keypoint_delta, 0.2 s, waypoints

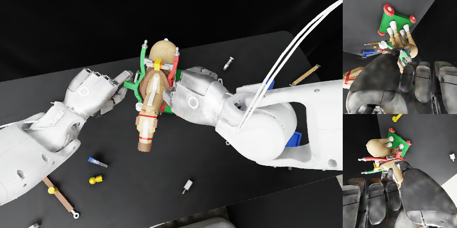R 29 466 217, -5 78 62, 88 32 -34, 17, tips -38 -88 192, -35 -109 192, -18 -80 94, 2 -81 88, 23 -81 82. L -121 537 277, 36 72 59, 30 -69 66, 16, tips -37 87 192, -38 112 193, -17 77 97, 3 78 91, 24 78 85. Camera 727, 0 94 34, 100 0 0

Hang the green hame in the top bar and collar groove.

R501500501495499501503502497t500499500i500501500 L502509495501507491513486511t500500500l500500500
